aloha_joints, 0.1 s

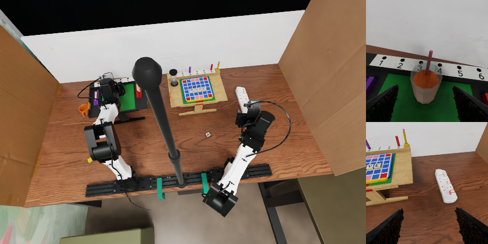R joints -41 37 37 -28 -31 -15, 244 -343 250, 90 -12 -41, -12 -99 1, 62. L joints 7 98 67 7 -4 -3, 515 327 220, 89 19 -41, 20 -98 0, 63. Camera -194 -10 1011, 48 -3 -88, -10 -99 -2
[0.123, 1.718, 1.170, 0.123, -0.063, -0.050, 0.66, -0.710, 0.646, 0.641, -0.489, -0.533, -0.261, 0.65]

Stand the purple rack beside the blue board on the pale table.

[0.227, 1.629, 1.349, -0.173, 0.027, 0.017, 0.48, -0.710, 0.646, 0.641, -0.489, -0.533, -0.261, 0.66]
